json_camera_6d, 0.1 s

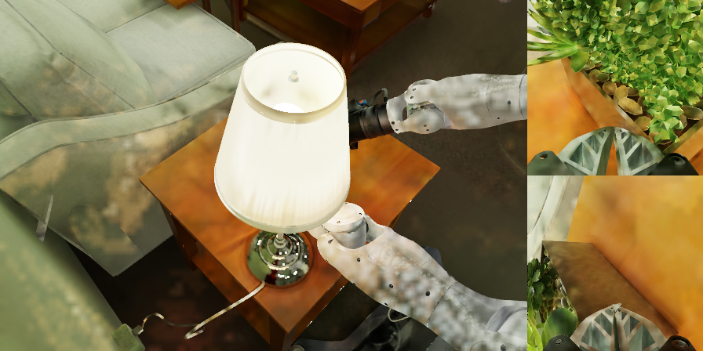R 125 -88 1014, -79 20 58, 59 49 64, 0. L 36 11 946, -38 -34 86, 91 -29 28, 0. Camera 849, 0 -57 -82
{"right": {"position": [0.125, -0.088, 1.014], "rotation": [0.161, -0.849, 0.504, 0.595, 0.491, 0.637], "gripper": 0.000}, "left": {"position": [0.036, 0.011, 0.946], "rotation": [-0.153, -0.893, -0.423, 0.914, -0.291, 0.284], "gripper": 0.000}}

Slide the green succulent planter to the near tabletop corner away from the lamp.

{"right": {"position": [0.128, -0.081, 1.016], "rotation": [0.167, -0.843, 0.512, 0.601, 0.499, 0.624], "gripper": 0.000}, "left": {"position": [0.039, 0.009, 0.949], "rotation": [-0.150, -0.893, -0.424, 0.915, -0.287, 0.282], "gripper": 0.000}}
